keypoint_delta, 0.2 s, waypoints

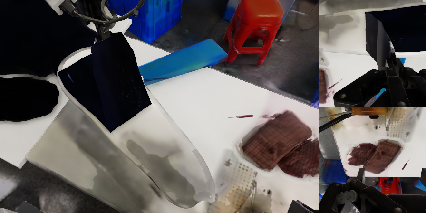R 324 540 66, 20 88 42, -90 -1 44, 89. L -133 406 447, 0 100 2, -63 -1 78, 9. Camera 932, 0 86 52, 100 0 0

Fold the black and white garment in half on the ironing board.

L495488502506500491493500504
